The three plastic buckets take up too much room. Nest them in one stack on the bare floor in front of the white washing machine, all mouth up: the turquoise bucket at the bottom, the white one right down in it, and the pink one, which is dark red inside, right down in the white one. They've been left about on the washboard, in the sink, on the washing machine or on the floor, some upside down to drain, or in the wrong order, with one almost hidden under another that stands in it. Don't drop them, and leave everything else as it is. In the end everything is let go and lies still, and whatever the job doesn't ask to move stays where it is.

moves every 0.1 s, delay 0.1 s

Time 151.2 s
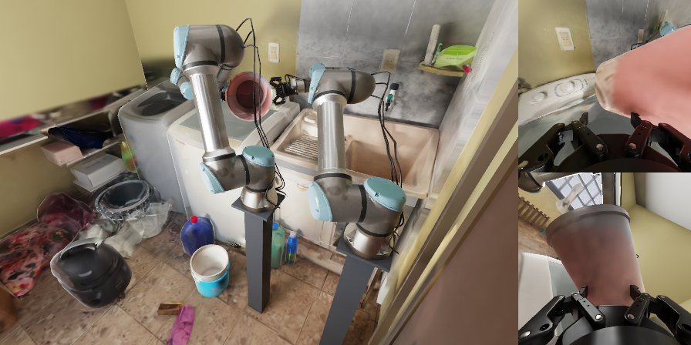C534 R505597587402517494483420558088 L461606597577547543546506411087

R497500499 L502501502
R497500499 L502501501
R498501499 L502501501
R498501499 L502501501
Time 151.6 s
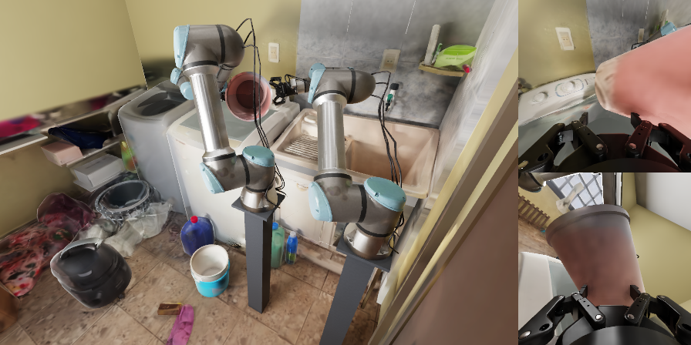C534 R505597587402517494483420557088 L461606597576548544546507412087

R498501499 L502501501
R498500499 L502501501
R498500499 L502500501
R498500500 L502500501
R498500500 L502500501
R498500499 L502500501
R498500499 L502500501
R498500499 L502500501
R498500500 L502500501
R498500500496500500500 L502500501
R498500500493500500500
R498501500487501500500
R498502500483502499500
R498502500478503499500
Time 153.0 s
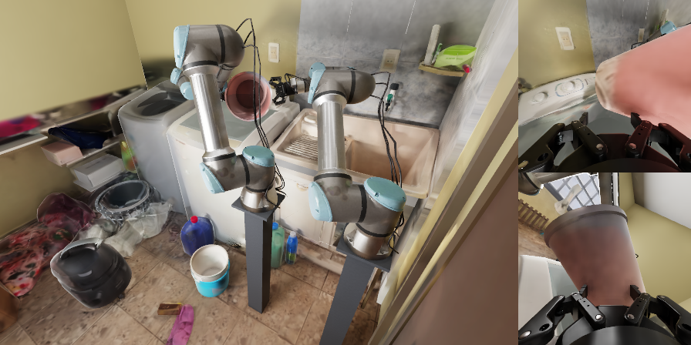C534 R505596587402517493483423561088 L461606597576548544546507412087

R498502499475504498500
R497502499473505498500
R497502499471505498500
R497501499471505498500
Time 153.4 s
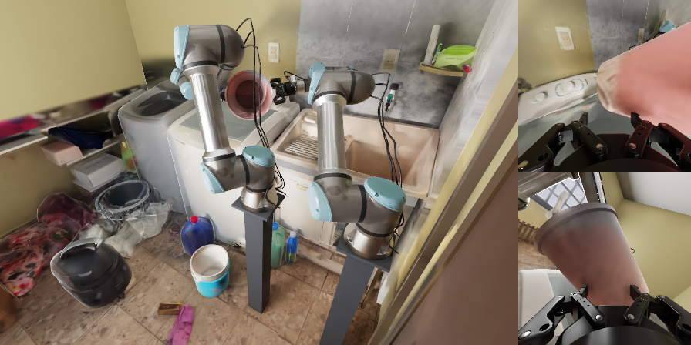C534 R505597587402517493484436575088 L461606597576548544546507412087

R497499499471505498500
R500500500500500500500 L500500500
R500500500500500500500
R500500500505499500500
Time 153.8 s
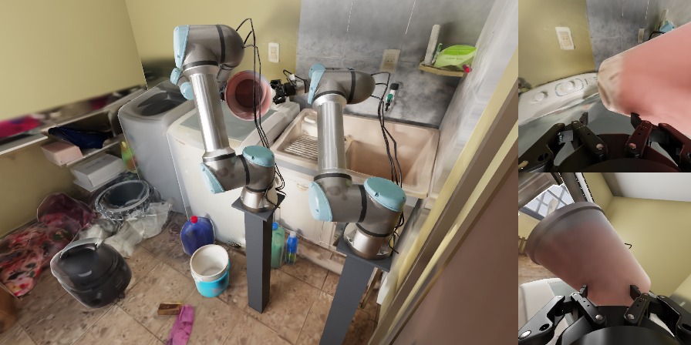C534 R505597587402517494486447584088 L461606597576548544546507412087

R500500500505499500500
R500499500505499500500 L501500501
R499499500506499501500 L501500501
R498499500507499501500 L502500501
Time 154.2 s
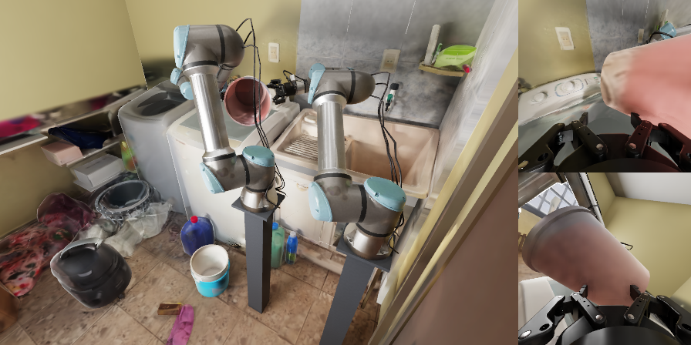C534 R505597587402517494485444581088 L461606597577548543546507412087

R498499500505499501500 L502500501
R498499500503499501500 L502500501
L502500501
hold
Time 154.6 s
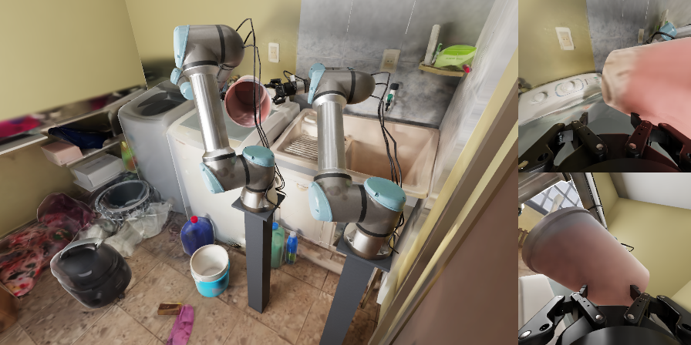C534 R505597587402516494485440578088 L461606597576547544546507412087

R499502500
R499502500
R499503500
R499503500
